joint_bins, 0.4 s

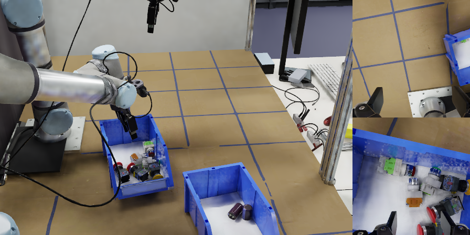R joints 138 -76 103 -124 -101 25, 329 122 162, 22 -2 -98, 39 -92 10, 61. L joints -70 -84 -79 -113 94 30, 423 408 435, -11 4 -99, -15 -99 -2, 88. Camera 374 -1120 990, 8 85 -53, 100 -9 0

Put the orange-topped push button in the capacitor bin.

120 134 129 128 142 124 143 128 128 128 128 128 128 255
